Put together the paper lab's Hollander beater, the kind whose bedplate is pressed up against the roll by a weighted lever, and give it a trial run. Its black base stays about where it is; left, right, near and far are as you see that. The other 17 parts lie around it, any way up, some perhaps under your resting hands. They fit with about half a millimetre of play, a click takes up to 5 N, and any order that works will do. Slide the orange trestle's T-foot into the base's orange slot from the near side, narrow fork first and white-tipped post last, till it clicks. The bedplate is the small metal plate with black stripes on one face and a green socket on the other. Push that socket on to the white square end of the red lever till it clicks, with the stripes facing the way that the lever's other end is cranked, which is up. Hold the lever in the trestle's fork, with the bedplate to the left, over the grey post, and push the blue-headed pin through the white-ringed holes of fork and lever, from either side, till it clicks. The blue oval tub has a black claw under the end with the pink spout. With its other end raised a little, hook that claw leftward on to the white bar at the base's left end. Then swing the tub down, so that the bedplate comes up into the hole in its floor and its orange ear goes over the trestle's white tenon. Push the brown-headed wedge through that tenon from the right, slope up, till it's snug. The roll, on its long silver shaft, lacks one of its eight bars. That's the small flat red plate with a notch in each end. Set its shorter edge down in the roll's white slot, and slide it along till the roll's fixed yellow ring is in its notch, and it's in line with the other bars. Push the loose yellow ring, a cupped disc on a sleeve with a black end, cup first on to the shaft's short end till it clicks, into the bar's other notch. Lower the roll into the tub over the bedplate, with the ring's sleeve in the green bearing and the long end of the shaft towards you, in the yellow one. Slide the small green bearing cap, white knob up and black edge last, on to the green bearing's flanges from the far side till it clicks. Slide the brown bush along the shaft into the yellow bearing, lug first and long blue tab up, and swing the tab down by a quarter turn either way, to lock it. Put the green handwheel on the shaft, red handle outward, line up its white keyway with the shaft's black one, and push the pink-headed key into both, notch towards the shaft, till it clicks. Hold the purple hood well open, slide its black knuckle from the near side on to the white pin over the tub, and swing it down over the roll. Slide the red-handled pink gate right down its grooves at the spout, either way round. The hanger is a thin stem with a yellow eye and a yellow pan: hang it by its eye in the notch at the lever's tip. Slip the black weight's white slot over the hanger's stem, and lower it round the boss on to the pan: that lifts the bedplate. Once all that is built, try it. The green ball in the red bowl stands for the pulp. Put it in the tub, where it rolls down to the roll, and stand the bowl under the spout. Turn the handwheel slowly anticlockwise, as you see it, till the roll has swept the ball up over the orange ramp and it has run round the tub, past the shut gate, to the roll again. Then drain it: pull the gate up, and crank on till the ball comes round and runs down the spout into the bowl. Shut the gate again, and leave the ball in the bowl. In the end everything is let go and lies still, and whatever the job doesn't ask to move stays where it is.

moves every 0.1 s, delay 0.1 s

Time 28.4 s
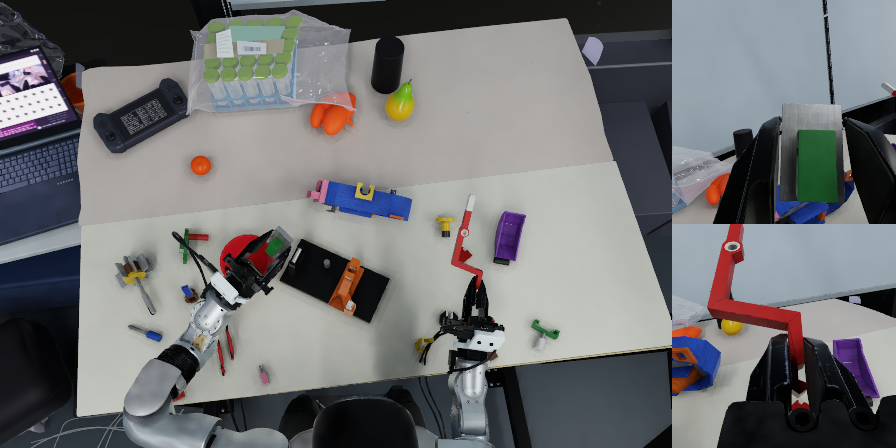C569 R559717308505483598600505496008e558731218 L480689319559451564575504434033e435699255

R453484499510472485493 L499443513501500451490
R451483499511472486493 L501446511500505451490
R448485498511472489493 L504457508497510456490
R446486498511471490493 L507467504496514460490
R451492499509475493493 L513485497493516470490
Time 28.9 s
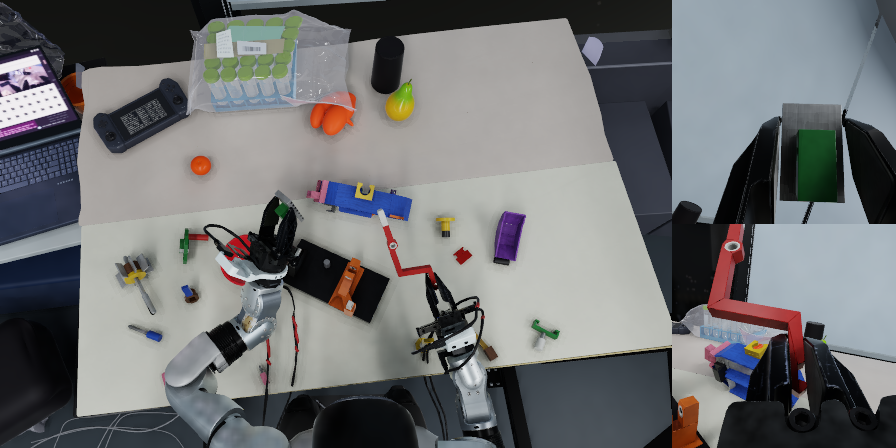C569 R535708307456469584590480539008e564730224 L483670325519426564554453430033e444708265

R458497499507479495493 L518498491492518477490
R472503499503487498493 L515505488495514486490
R483504499500492499493 L512508489497509492490
R493504500499497500493 L507505491500504497490
R498502500 L505501492
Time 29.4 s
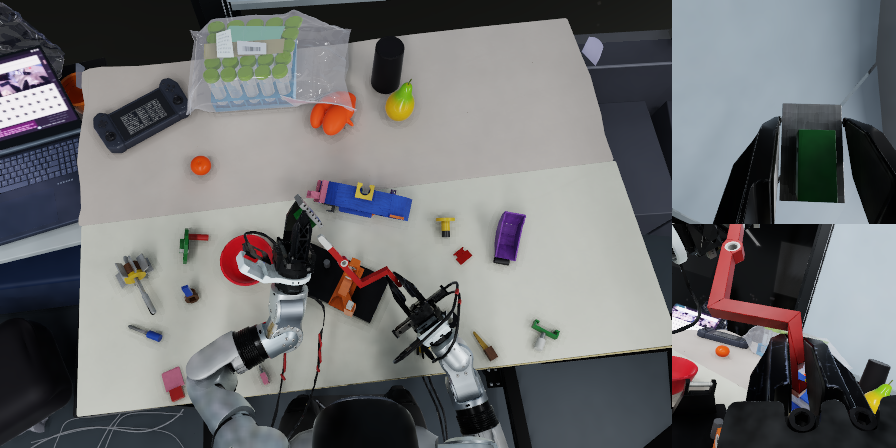C569 R522707306437466570578472556008e565731232 L489674323515429569530437429033e450713267

R501502501 L503497494
R502500501 L502496495e503505499
R502501501 L501496496e503504499
R502500501 L500494496
R502500501 L500493496503500499490
